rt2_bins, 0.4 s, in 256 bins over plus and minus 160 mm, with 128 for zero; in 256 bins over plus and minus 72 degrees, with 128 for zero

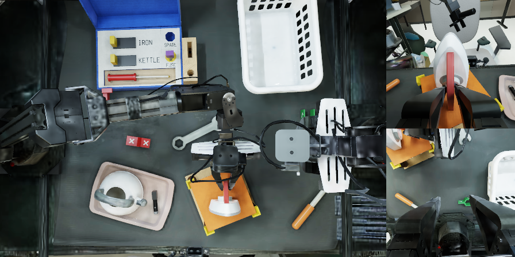R -6 -206 279, 1 24 -97, 100 1 1, 44. L -105 -72 153, -92 -3 -40, -1 100 -6, 10. Camera 0 -2 857, 4 1 -100, 0 -100 -1

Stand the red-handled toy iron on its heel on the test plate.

0 128 128 128 128 128 128 79 127 128 128 128 128 128 111
